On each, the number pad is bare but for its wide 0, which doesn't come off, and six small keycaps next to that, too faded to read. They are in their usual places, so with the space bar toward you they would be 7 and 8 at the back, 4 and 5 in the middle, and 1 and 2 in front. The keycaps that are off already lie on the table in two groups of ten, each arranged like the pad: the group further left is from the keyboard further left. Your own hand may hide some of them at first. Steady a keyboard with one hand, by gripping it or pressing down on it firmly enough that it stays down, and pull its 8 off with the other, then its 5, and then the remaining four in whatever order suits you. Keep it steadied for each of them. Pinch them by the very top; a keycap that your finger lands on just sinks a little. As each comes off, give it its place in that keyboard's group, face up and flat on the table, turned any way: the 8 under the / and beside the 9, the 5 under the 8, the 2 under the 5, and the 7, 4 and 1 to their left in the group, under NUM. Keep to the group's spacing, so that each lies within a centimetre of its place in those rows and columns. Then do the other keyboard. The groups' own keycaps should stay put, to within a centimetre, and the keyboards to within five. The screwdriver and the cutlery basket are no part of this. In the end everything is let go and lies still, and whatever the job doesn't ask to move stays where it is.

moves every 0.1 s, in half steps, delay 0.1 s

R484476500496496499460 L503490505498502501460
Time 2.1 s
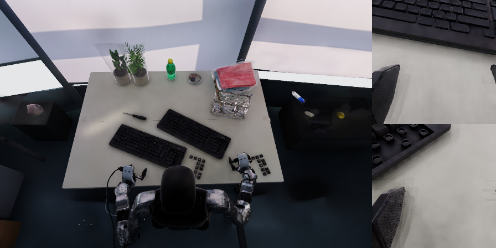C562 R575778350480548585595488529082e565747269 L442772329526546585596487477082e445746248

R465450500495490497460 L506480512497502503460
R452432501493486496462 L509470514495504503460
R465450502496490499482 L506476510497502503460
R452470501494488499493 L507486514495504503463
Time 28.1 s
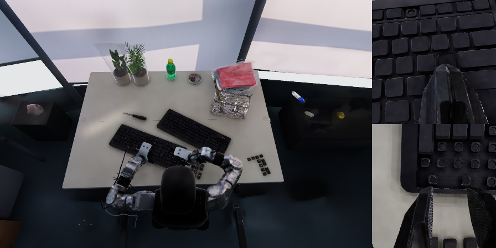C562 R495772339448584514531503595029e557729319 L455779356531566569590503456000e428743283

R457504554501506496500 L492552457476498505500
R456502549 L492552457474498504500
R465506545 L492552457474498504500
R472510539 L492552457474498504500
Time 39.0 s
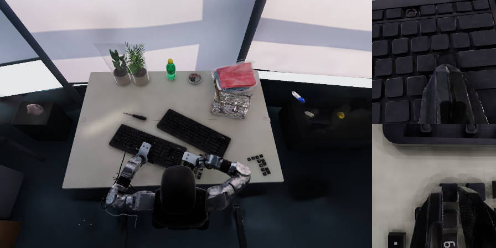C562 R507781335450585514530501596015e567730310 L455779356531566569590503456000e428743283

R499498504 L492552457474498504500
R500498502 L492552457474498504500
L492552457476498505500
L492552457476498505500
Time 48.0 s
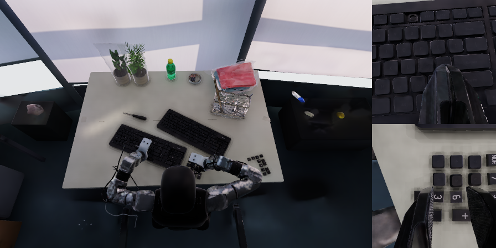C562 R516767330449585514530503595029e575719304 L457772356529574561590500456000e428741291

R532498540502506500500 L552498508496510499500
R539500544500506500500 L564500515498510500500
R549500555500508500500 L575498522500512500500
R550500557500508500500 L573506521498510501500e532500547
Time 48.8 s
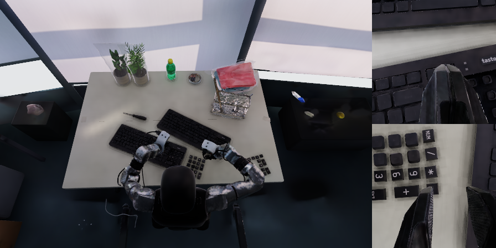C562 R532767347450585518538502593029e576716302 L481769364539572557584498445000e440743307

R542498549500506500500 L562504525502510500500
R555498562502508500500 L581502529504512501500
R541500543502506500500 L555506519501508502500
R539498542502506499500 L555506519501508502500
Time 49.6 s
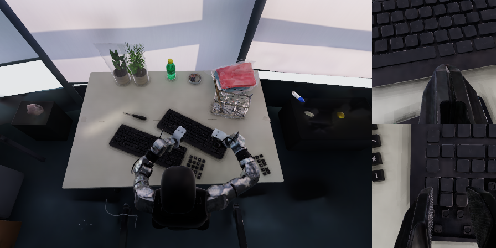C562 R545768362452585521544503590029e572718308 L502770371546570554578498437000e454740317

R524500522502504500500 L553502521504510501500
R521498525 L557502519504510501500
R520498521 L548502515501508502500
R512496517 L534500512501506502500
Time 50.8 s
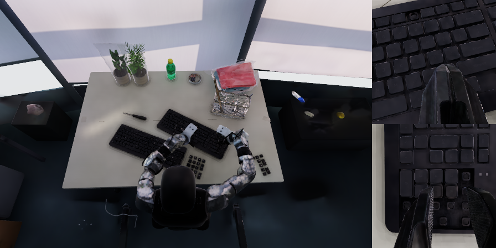C562 R550768367452585522545502589029e570719312 L516773377550569552573498432000e466736321

L516494502503504503500
L512492501
L510492500
L510492500504504501500
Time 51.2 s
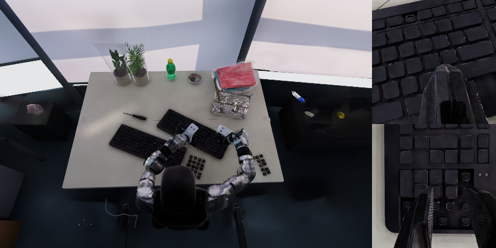C562 R550768367452585522545502589029e569719312 L518774377550570552573498432000e468736321

L510492500504504501500
L508494500
L506496499
L504498499
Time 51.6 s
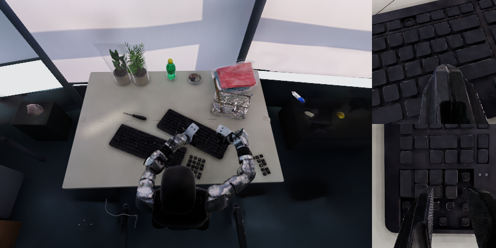C562 R550768367452585522545502589029e569719312 L518773378550569552573499431000e468735322

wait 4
R502506500500502500500 L505520505
R503512503 L510540509500504500500
R505516503 L506542510
R508520502 L498532510
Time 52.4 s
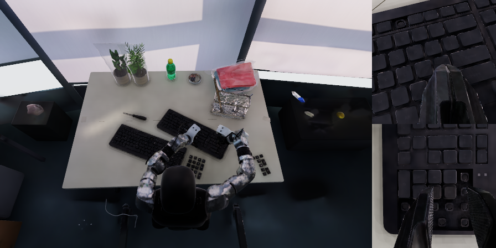C562 R550769368452585523546502589029e569720312 L521776378552569551571499430000e470735321

R508520500 L494518507
R508520500 L495510503
R506520499 L491516494
R504520499 L484524490
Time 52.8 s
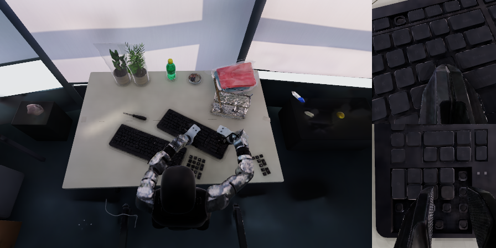C562 R551772369452585523546502589029e568721313 L521779379552568552571499430000e472735321

R503524497 L481534483
R503524497 L476544480495498505500
R502522499 L474548478494498507500
R502518499 L471552475490498508500
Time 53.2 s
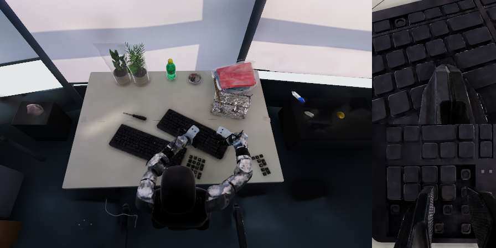C562 R551775368452584523546502589029e567723313 L521779379555564554570500429000e470738320

R505516497 L469556474488498509500
R505514497 L465562473485496511500
R503512497 L464566471485496513500
R501512496 L462568469483496512500
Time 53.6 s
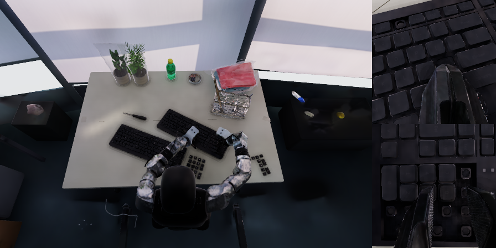C562 R551777369452584523546502589029e566724314 L521779379556560556570501429000e469739319

R501514496 L461572466482496514500
R501512496 L461572466480496514500
R503508497 L460572468478496515500
R503506497 L460572468476496517500
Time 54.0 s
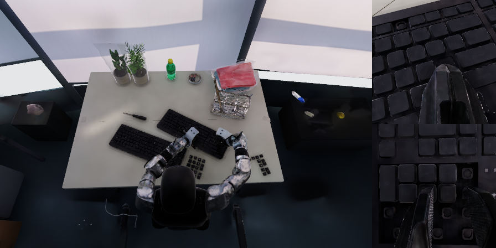C562 R551778369452584523546502589029e566725314 L521779379558558558570502428000e468740318

R503506495 L460572468476496517500
R503506497 L460572468477494517500
R503506497 L460572468477494517500
R503504497 L460572468477494517500
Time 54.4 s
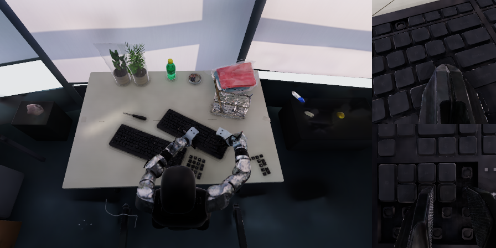C562 R551778369452584524546502589029e566725314 L521779379558558557569502428000e468740318

R501502496 L461572466477494517500
R501502496 L461572466477494517500
R503502497 L461572466476496517500
R502502499 L460572468476496517500
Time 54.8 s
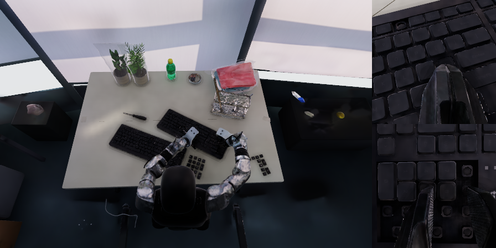C562 R551778369452585523546501589029e566725314 L521779379557558558570502428000e468740318

L460572468476496517500
L460572468477494517500
L460572468478494515500
L460572468478494515500
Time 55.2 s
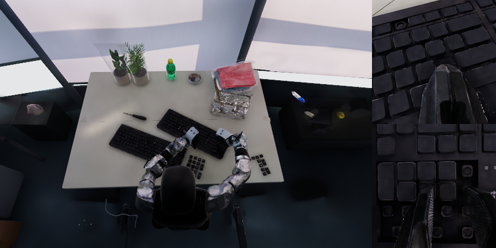C562 R551778369452585523546501589029e566725314 L521779379558558557570502428000e468740318

R499502498498500500471 L461572466476494515500
R499502498498500500471 L460572468476494517500
R500502502500502498485 L460572468476494517500
R502500500500502500487 L460572468476494517500
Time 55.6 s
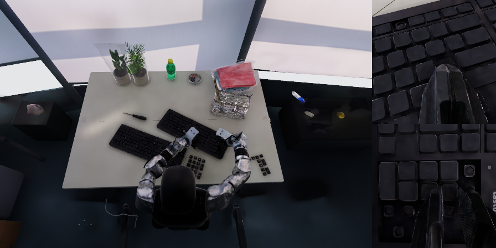C562 R551779368452585523546502589014e566725314 L521779379558558558570502428000e468741318

R502498500500502500487 L460572468476494517500
R502498500500500500487 L460572468476494517500
R500490502 L460572468476494517500
R497480503 L460572468476494517500
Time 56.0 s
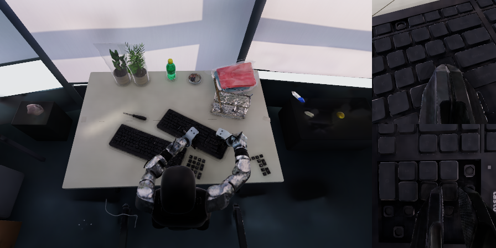C562 R551779368452585523546502589014e566725314 L521779379558558558570502428000e468740318

R497470503 L460572468477494517500
R500462502 L460572468478494515500
R524448487502514500490 L460572468476494515500
R542446477503530503490 L460572468476494517500
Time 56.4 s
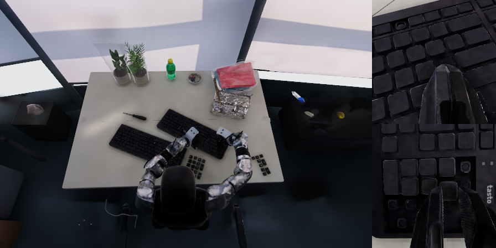C562 R554775367455587523549502587014e568722312 L521779379558558558570502428000e468740318

R544458469505532505490 L460572468476494517500
R542472469504528507490 L460572468476494517500
R541478473504524507490 L460572468477494517500
R547480474507524506490 L460572468477494517500
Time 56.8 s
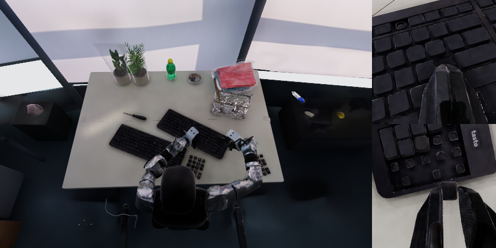C562 R565770360462587531566502575014e575717303 L521779379558558558570502428000e468740318

R551484475507524506490 L460572468476494517500
R555486474507524506490 L461572466476494515500
R533484489509514506490 L460572468476494517500
R538484486507516504490 L460572468476494517500
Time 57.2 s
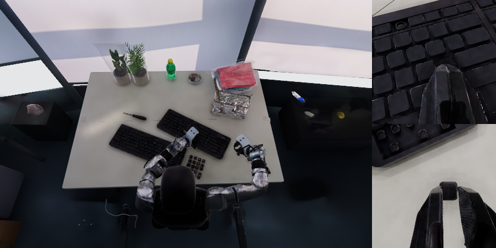C562 R576770353466587536576503565014e579713296 L521779379558558558570502428000e468740318

R552486481508520502490 L460572468476494517500
R566488472506526501490 L460572468478494515500
R542488487507518504490 L460572468478494515500
R542486489508518502490 L460572468478494515500
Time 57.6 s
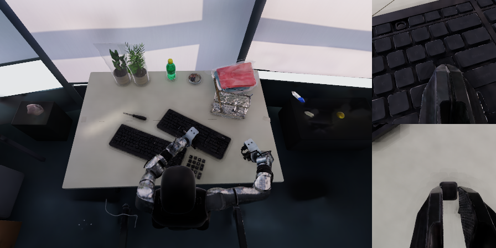C562 R585770348471587540584503554014e580711292 L521779379558558558570502428000e468740318

R542488487508518502490 L460572468476494517500
R547490484506520499490 L460572468476494517500
R537488490508516502490 L460572468476494517500
R530488495506514501490 L460572468476494517500
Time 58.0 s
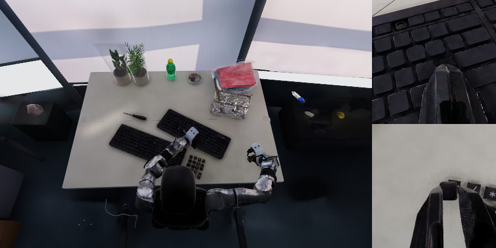C562 R592770344475586544589503545014e580710289 L521779379558558558570502428000e468740318

R526490496506514499490 L460572468476494517500
R523490497504514499490 L460572468476494517500
R521492497504514499490 L460572468476494517500
R516492500504514501490 L460572468476494517500
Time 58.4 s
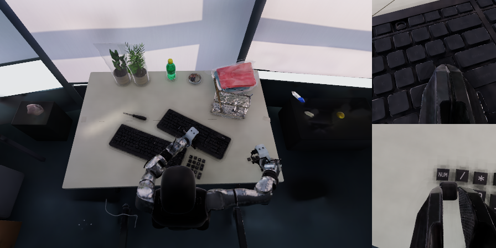C562 R597769342479586546593502537014e580709288 L521779379558558558570502428000e468740318

R519494496504514499490 L460572468476494515500
R519492496504514499490 L460572468478494515500
R517492498504510499490 L460572468478494515500
R509492504504506501490e501506494 L460572468476494517500
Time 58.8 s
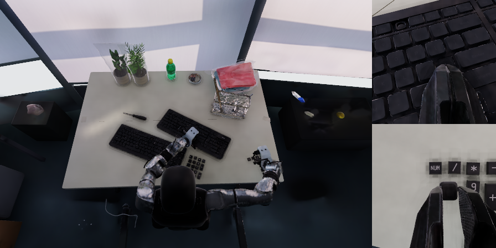C562 R599770340483586548595502530014e580708288 L521779379558558558570502428000e468740318

R507492506 L460572468476494517500
R506490508 L460572468476494517500
R504490509 L460572468476494517500
R503494505 L460572468476494517500
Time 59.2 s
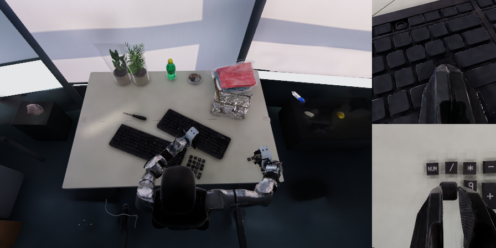C562 R600769340483586549596503528014e580709287 L521779379558558558570502428000e468740318

R503494505 L460572468476494517500
R501496502 L460572468477494517500
L460572468477494517500
L460572468476494515500
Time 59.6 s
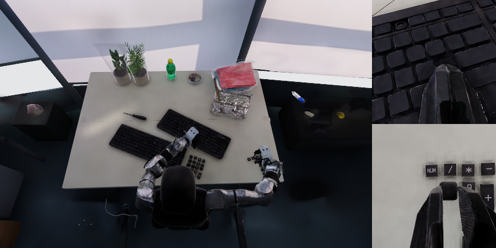C562 R600769341484585549596502528014e580709287 L521779379558558558570502428000e468740318

L461572466476494515500
L460572468476494515500
R506530501 L460572468477494517500
R510560502 L460572468476494517500
R516578502 L460572468476494517500
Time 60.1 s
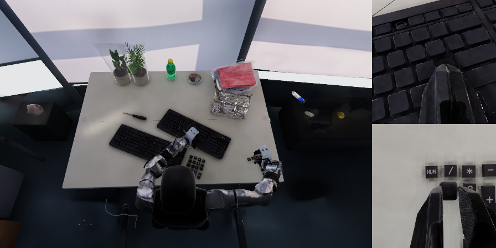C562 R600771342483585550596503528014e580711288 L521779379558558558570502428000e468740318

R515556495 L460572468476494517500
R514534493 L460572468476494515500
R508520494 L460572468476494515500
R500516498 L460572468478494515500
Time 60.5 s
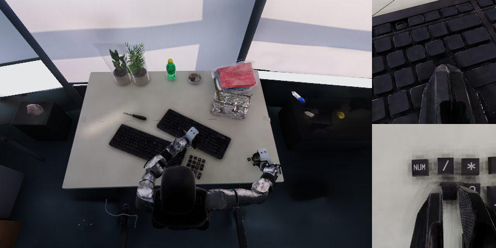C562 R602780342484585550596502527014e580720290 L521779379558558558570502428000e468740318

R499508498 L460572468476494515500
R497508497 L460572468476494517500
R497508497 L460572468476494517500
R495500497 L460572468476494517500
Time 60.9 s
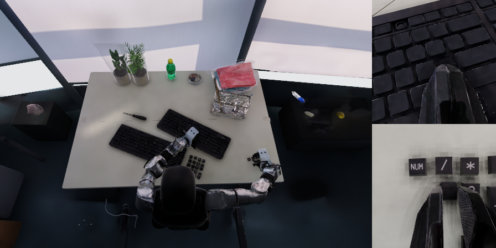C562 R602781342484585551596501528014e579720290 L521779379558558558570502428000e468740318

R495494497 L460572468476494517500
R493496496498498501514 L460572468476494517500
R496496499500500500507 L460572468477494517500
L460572468477494517500
L460572468478494515500
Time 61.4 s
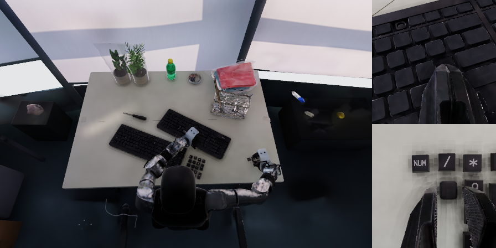C562 R602781341484586549596501529022e580719290 L521779379558558557570502428000e468740318

R499498504 L460572468476494515500
R499498504 L461572466476496515500
L460572468476494517500
R488472506501486502500 L460572468476494517500
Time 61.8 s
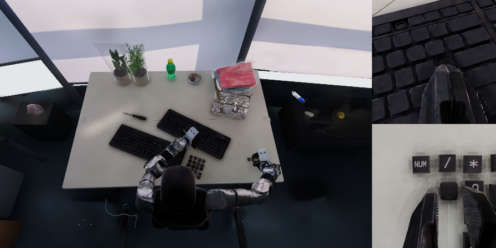C562 R602781341484586549596501528021e580719290 L521779379558558558570502428000e468740318

R475446511501470502500 L460572468476494517500
R450454521500462500509 L460572468476494517500
R430480527498464500509 L460572468477494517500
R419496528498468500505 L460572468477494517500
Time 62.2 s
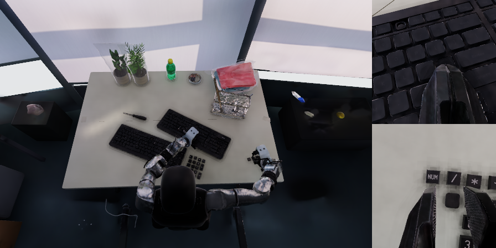C562 R597773344476584548591501542027e580715290 L521779379558558558570502428000e468740318

R444500518498480500500 L460572468477494517500
R444500520498480500500 L460572468476494517500
R437502524499476498500 L461572466476494517500
R425504532499472498500 L461572466476494517500
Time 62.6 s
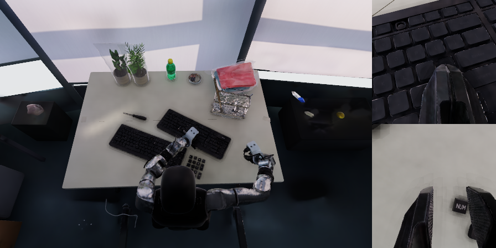C562 R586772349470584544584502554029e580714291 L521779379558558558570502428000e468740318

R442508519498478500500 L460572468476494515500
R444506520498480500500 L460572468476494515500
R437504524499476498500 L460572468476494515500
R423502531499472498500 L460572468476494517500
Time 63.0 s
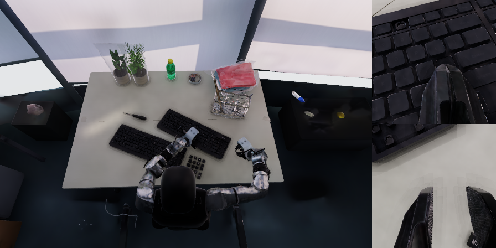C562 R575773353464585539576502565029e579715294 L521779379558558558570502428000e468740318

R446504520499478498500 L460572468477494517500
R446504518499478498500 L460572468476494517500
R435502524500476498500 L460572468478494515500
R423500531500472498500 L460572468476494515500
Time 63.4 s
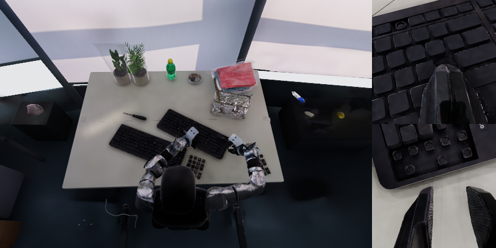C562 R564773358459585534567502575029e577718299 L521779379558558558570502428000e468740318

R444502522500478498500 L460572468476494515500
R455504518499478498500 L460572468476494517500
R459506517500478498500 L460572468476494517500
R456504521500478498500 L460572468476494517500
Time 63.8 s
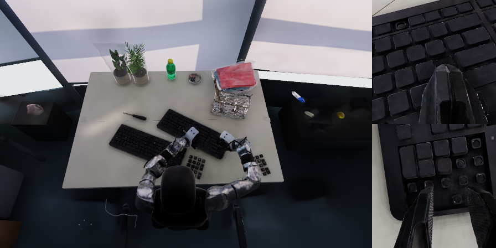C562 R554773361455585527556503583029e574720305 L521779379558558558570502428000e468740318

R463504518502480499500 L460572468477494517500
R472502514502484499500 L460572468476494517500
R486508509502490499500 L460572468476494517500
R492510506 L460572468476494517500
